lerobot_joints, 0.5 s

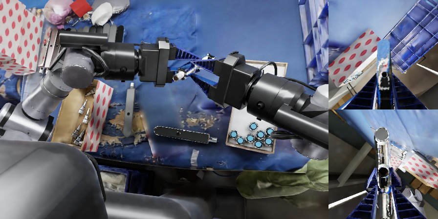R joints -14 -92 35 -128 -24 -19 90, 356 -111 196, 52 81 -26, -72 25 -65, 29. L joints -52 39 -37 -106 85 51 -14, 378 -113 171, 14 -86 -49, 71 -25 65, 29. Camera 143 -204 707, 21 30 -93, 6 -96 -29
{"right_j1.pos": -14.1, "right_j2.pos": -91.7, "right_j3.pos": 35.1, "right_j4.pos": -128.1, "right_j5.pos": -23.9, "right_j6.pos": -18.7, "right_j7.pos": 89.6, "right_grip.pos": 28, "left_j1.pos": -51.6, "left_j2.pos": 38.9, "left_j3.pos": -37.1, "left_j4.pos": -106.0, "left_j5.pos": 84.7, "left_j6.pos": 51.1, "left_j7.pos": -14.2, "left_grip.pos": 28}

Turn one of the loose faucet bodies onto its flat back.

{"right_j1.pos": -14.0, "right_j2.pos": -91.7, "right_j3.pos": 35.1, "right_j4.pos": -128.1, "right_j5.pos": -24.0, "right_j6.pos": -18.7, "right_j7.pos": 89.6, "right_grip.pos": 0, "left_j1.pos": -51.3, "left_j2.pos": 39.7, "left_j3.pos": -36.6, "left_j4.pos": -106.7, "left_j5.pos": 85.2, "left_j6.pos": 51.3, "left_j7.pos": -14.1, "left_grip.pos": 47}
